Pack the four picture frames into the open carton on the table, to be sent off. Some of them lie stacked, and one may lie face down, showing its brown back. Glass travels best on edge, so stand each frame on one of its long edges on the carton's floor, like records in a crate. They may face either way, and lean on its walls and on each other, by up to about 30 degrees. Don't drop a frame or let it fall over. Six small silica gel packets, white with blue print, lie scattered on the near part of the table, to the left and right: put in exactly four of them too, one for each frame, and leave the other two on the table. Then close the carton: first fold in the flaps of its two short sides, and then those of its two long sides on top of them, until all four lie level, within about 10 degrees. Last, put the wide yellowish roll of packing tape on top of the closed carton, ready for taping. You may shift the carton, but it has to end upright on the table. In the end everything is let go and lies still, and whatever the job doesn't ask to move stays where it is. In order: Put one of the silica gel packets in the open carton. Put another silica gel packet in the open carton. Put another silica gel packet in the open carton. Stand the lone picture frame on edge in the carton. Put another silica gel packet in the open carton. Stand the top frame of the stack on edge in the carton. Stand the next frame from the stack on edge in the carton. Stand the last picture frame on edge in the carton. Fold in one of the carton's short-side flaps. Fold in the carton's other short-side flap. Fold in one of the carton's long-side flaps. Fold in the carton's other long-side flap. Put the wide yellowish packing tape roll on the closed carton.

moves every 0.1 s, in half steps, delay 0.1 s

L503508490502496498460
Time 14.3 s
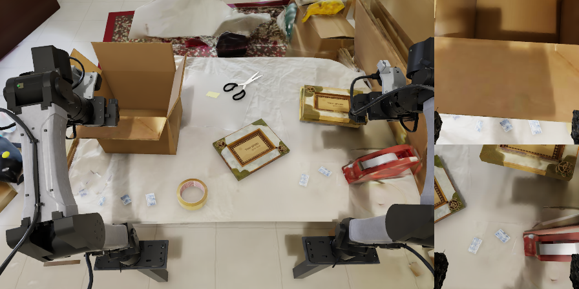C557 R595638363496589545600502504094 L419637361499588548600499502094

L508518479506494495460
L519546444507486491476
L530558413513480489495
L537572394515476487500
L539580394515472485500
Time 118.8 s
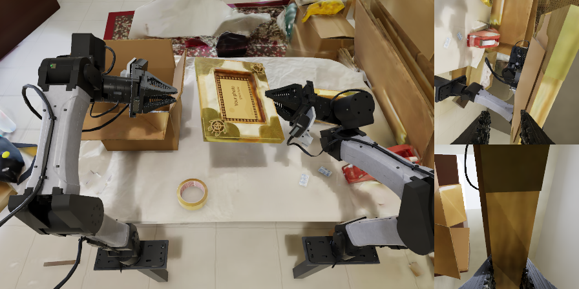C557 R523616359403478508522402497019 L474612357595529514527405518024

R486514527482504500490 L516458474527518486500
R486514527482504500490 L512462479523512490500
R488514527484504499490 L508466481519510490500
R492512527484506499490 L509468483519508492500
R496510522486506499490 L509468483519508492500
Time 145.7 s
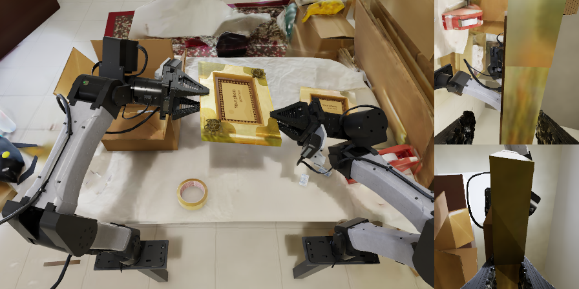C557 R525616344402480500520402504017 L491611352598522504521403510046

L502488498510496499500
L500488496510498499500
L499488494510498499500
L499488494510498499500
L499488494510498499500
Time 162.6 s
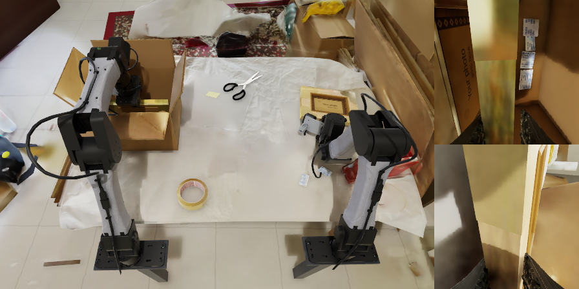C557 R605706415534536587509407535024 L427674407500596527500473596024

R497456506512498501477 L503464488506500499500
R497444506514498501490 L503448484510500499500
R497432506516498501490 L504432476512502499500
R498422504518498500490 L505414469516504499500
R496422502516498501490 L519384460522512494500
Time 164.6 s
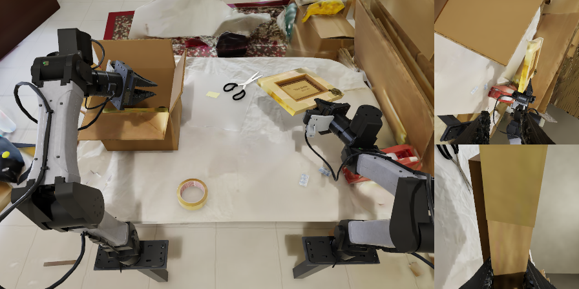C557 R570656393456513589511403520018 L458623372576551541534416542024

R383378404533424515490 L583410390539564462500
R381374400535424515490 L584410388539566462500
R378368396537422515490 L575418393535558465500
R384356394541424514490 L565420400531552469500
R388344392548424516490 L547430417526538476500
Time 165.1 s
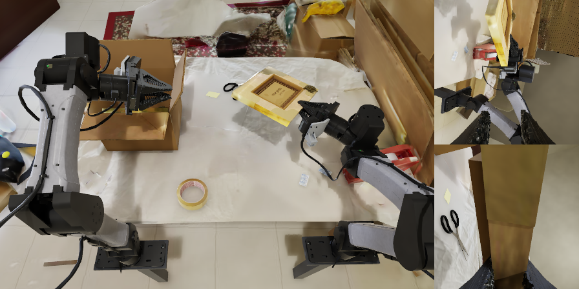C557 R551647380424503565515404522018 L471614360593532520529406516024

R392336389552426517490 L534440433520528480500
R396340389552428517490 L521448448517518484500
R400354391548430518490 L514454455513514487500
R415378403539438515490 L510456457511512489500
R430398416533446513490 L510458459511510489500
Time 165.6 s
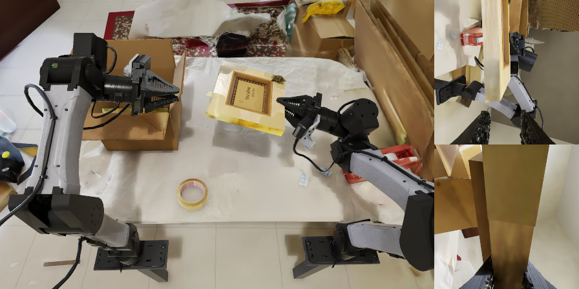C557 R530628366405486527518403513018 L475611356595527513526404509024

R454418434529462509490 L509460461509510489500
R469430449525474510490 L509462463507508489500
R487444463523486508490 L507464467507508491500
R494452472519492506490 L506472473505506493500
R498456478519494506490 L503484484
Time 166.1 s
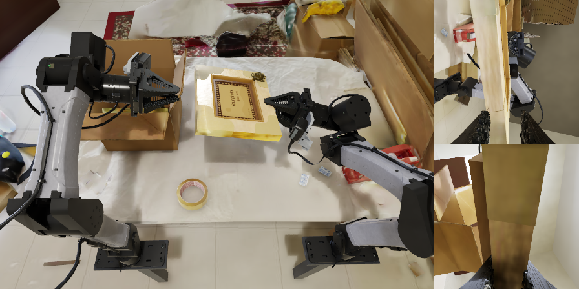C557 R524623360402482511519402511018 L476606352597522511522403505024

R498458480517496507490 L501498494
R498458482517496507490 L500504502
R498458482517496507490 L500506504
R501464484514498505490 L500506504
R501478488510498503490 L500506504
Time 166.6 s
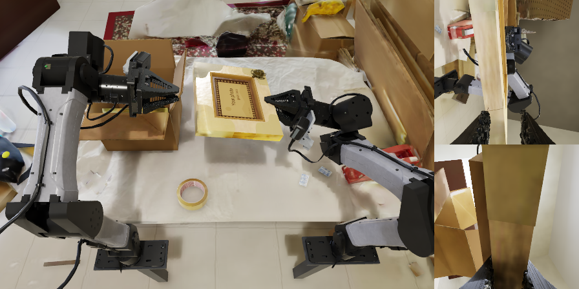C557 R524619358402480508521402506018 L476606351597521510521402504024

R501490492 L498506504
R501492494 L498506504
R502494496 L498504504
R502494498 L498504504
R502494498 L498504504
R502496498 L500504504
R502496498 L500504504
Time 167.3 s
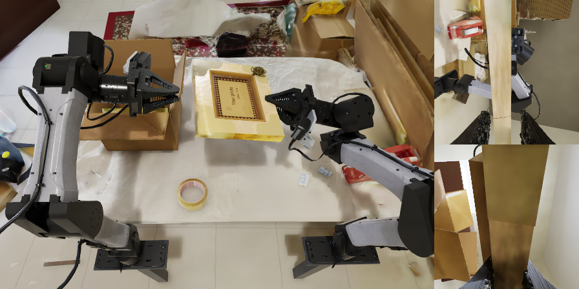C557 R524618357402479507521402504018 L476606351597521510521402504024

L498504504
L498504504
L500504504
L500504504
L500504504
L500504504
L500504504
L500504504
L500504504
L500502504
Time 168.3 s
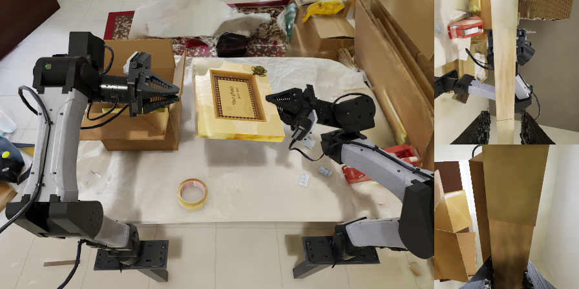C557 R524617357402479507521402504018 L476606351597521510521402504024

L500502502
L500500502
hold
hold
hold
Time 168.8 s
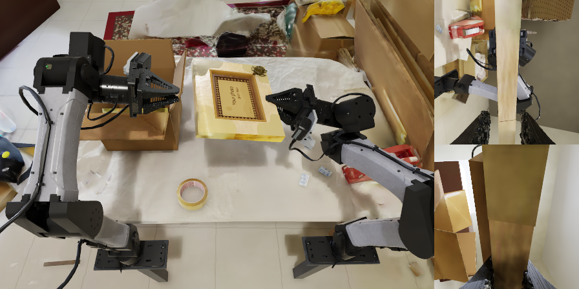C557 R524617357402479507521402504018 L476606351597522510521402505024

L504500502502500500522
L508500503502500500522
L523504506500500500512
L533500507
L543498504
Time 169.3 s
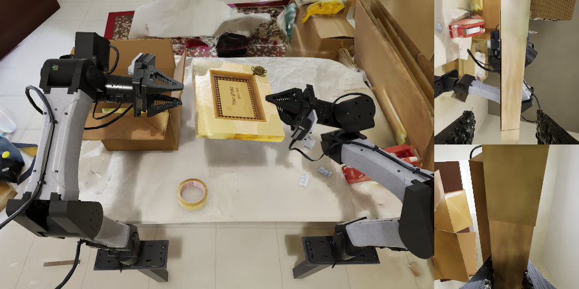C557 R524617357402479507521402504018 L479609353597522507522403508046

L547490504508498499500
L543488504510496499500
L537486509510494497500
L523486510510492497500
L513482507510492497500
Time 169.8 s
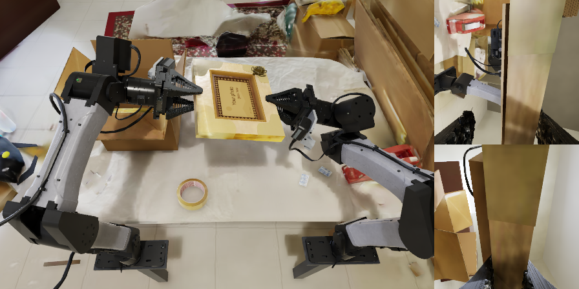C557 R524617357402479507521402504018 L489612353597523506522403509046

L504478504512494499500
L500478498512496499500
L497480494510496499500
L495480494510498499500
L495480492510498499500
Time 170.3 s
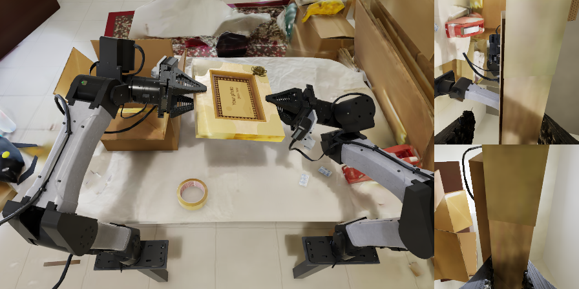C557 R524617357402479507521402504018 L489611355597522507522403509046

L497482492510498499500
L497482492510498499500
L497484494508498499500
L498490498
L500496502
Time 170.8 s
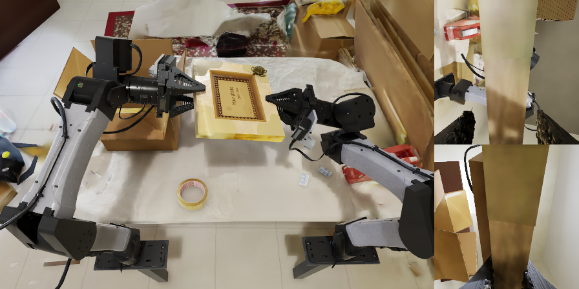C557 R524617357402479507521402504018 L489609353597522509521402506046

hold
hold
hold
hold
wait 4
L500502502500500500460
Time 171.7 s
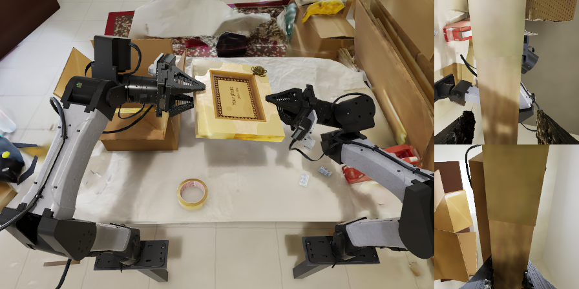C557 R524617357402479507521402504018 L489609354597522510521402505046

L500502502500500500460
L500502502500500500476
R498504500 L502500500500502498481
R498504498 L502500500500502498481
R498504500 L500500500500502498481
R498504500
R498504500
R498504498
R498504500
R500504500
R498504500
hold
R498504500
R500504498500500500523
R500502496500500500523
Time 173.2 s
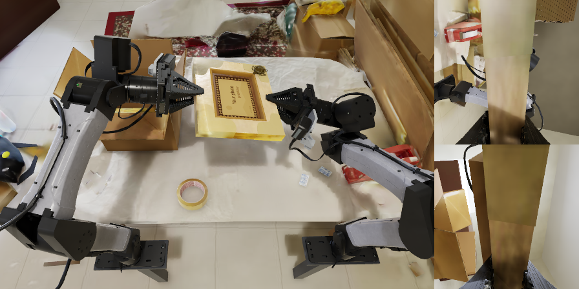C557 R524617357403479507522402504020 L489609354597522510522403505020

R507500491500498500520 L502500496
R513500489502496500500 L501500494
R533506491500496500500 L491500489498502500490
R551512491498496500500 L483500485496502502490
R552546517476502504500 L449494489492492505490
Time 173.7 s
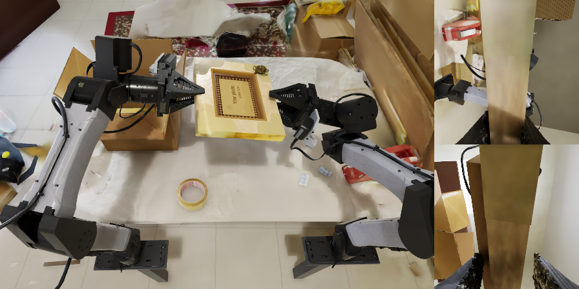C557 R527615357403477507523403501040 L489609354597521508520402506020

R539584537450504504500 L417484491490484505490
R511606553432506506500 L392476506487464507490
R491606561426510509500 L388472506483456510490
R473596561427514511500 L396478503479450510490
R459598562420514509500 L400480505477448510490
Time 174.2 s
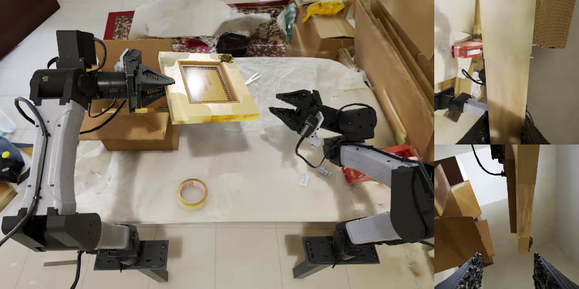C557 R530627365404477518528408527040 L469604359592524531520403515020

R447600563416514507500 L403492511473444512490
R444604565414516506500 L403494515469440513490
R438602566414516504500 L405500519467438513490
R435596564416516504500 L404508523467436511490
R431582564418516503500 L404516523465434513490
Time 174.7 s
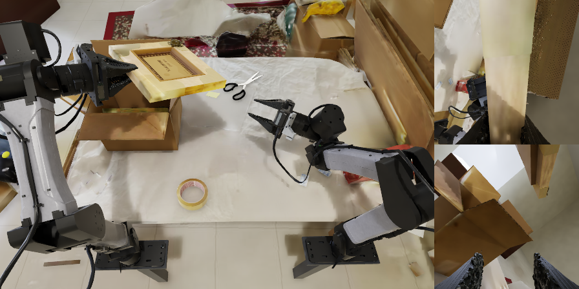C557 R517642374407485533533430563040 L449600365574533559517407531020

R429572563420516503500 L404518525465434513490
R427566559422516503500 L408524524467432517490
R425566555420514501500 L408530524468430519490
R422564551420514499500 L412542522466430523490
R422562549419514497500 L414544524468430527490
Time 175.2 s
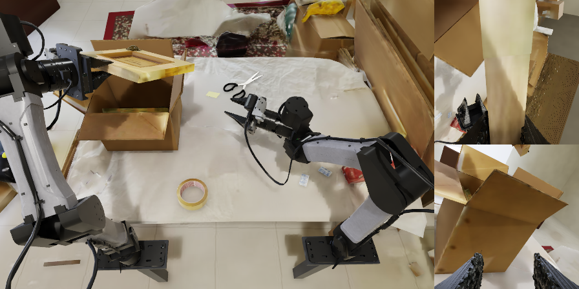C557 R501650383410501543540463584040 L434603371545549574509415552020

R420552549421514495500 L428556525466432529490
R416546548423512495500 L438564522467434531490
R418532546437508496500 L450568521469442531490
R420524543449506496500 L454574520471446531490
R435528534466502497500 L459558518478458526490
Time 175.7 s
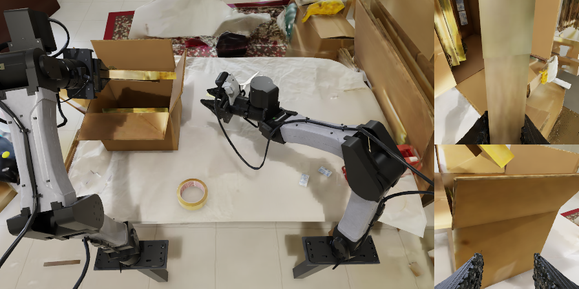C557 R483649393413516546545493589040 L430616376517569570502429570020

R446532527480500498500 L465540515486468523490
R463540515486498497500 L465514509496474520490
R471536511490496499500 L466500507502480518490
R478528504492496501500 L468494505503484516490
R484520501494496503500 L470492505503486514490
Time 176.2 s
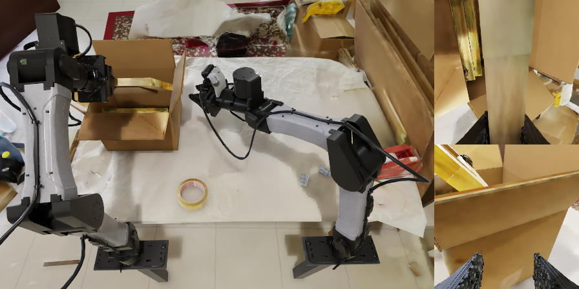C557 R477651397414522545546499589040 L429622377509575566499434575020

R486516499 L472494502503488514490
R486516499 L472494502503488514490
R486516499 L474494502503490514490
R486516499 L480494502501492510490
R488514499 L486496499501494508490
